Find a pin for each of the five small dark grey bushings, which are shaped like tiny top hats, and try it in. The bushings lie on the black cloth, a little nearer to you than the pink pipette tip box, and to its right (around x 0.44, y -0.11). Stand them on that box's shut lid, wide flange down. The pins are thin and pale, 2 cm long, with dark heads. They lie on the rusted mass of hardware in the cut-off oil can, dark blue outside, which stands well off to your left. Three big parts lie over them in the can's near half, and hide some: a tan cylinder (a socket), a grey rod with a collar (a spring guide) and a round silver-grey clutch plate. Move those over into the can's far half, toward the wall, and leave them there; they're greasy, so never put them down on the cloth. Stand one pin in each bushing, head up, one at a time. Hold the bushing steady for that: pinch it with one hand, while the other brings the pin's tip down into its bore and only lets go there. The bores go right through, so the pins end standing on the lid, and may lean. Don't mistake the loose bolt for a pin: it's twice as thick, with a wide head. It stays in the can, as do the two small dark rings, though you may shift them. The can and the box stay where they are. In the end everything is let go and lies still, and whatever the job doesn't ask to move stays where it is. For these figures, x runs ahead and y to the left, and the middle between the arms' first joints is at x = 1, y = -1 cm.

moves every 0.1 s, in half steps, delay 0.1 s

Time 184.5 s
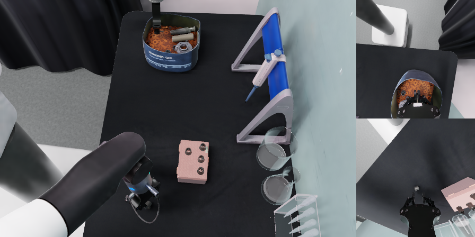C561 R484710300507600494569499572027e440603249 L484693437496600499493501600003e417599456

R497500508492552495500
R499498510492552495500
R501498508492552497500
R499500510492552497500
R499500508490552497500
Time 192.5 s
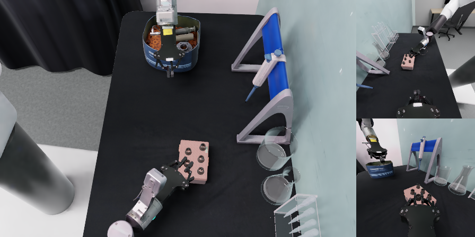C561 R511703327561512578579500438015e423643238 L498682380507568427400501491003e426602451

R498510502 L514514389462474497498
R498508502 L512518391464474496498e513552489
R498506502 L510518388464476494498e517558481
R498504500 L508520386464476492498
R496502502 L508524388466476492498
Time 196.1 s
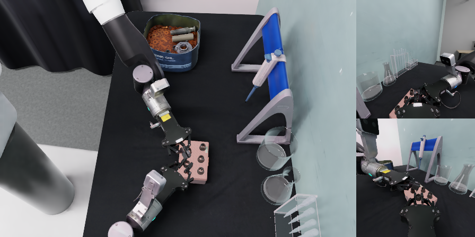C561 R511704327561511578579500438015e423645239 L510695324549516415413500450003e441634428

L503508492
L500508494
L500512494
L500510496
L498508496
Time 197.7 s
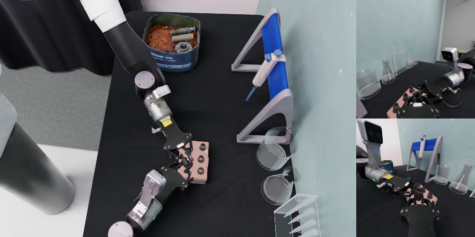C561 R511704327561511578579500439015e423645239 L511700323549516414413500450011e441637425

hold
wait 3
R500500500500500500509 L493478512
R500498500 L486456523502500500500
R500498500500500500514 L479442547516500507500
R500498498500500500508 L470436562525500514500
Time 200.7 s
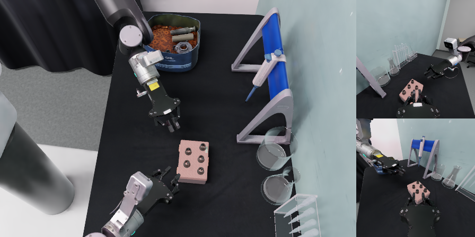C561 R501690314559529576579500439024e413626220 L501682339546541421413500450010e431615446

done
